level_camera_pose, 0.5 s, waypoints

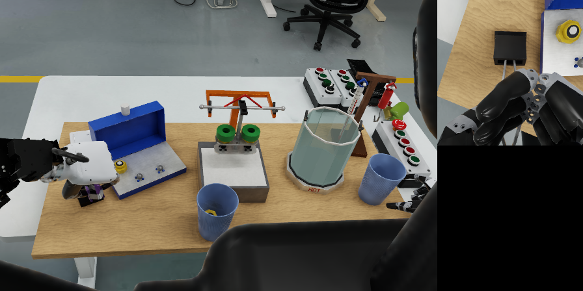R 479 673 574, -81 24 54, 56 0 83, 89, tips -47 105 183, -42 207 190, -54 128 145, -73 134 134, -93 140 125. L -182 643 498, -4 100 6, 85 0 53, 22, tips 35 109 189, 37 169 201, 41 122 149, 63 127 142, 84 130 134. Camera 742, 7 70 71, 99 -10 0
R620668394419524554556500583089t500500500i500500500m500500500r500500500l500500500 L454661375496600506585500553022t500500500i500500500m500500500r500500500l500500500

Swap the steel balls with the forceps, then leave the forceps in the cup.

R620668394419524554556500583094t500501500i500499500 L459655372500600502582499557000
